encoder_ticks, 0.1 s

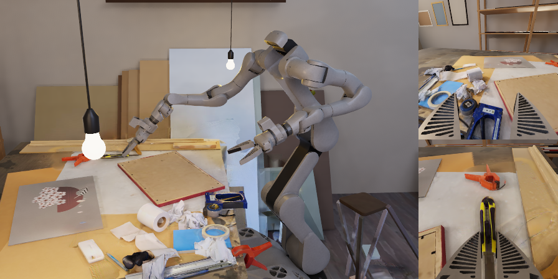R joints -25 -31 -10 -75 48 -53 -19, 718 -400 25, 67 -10 -74, -18 -98 -3, 31. L joints 127 -4 -9 -163 -4 17 -7, 339 259 207, 93 0 -37, -1 -100 -1, 119. Camera 982 1685 855, -32 -88 -34, -94 34 0
1769,1695,1929,1198,2598,1449,1837,31,3496,2007,1951,196,1998,2243,1972,119

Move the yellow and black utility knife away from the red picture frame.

1767,1697,1925,1202,2594,1462,1841,43,3496,2007,1951,196,1998,2243,1972,119
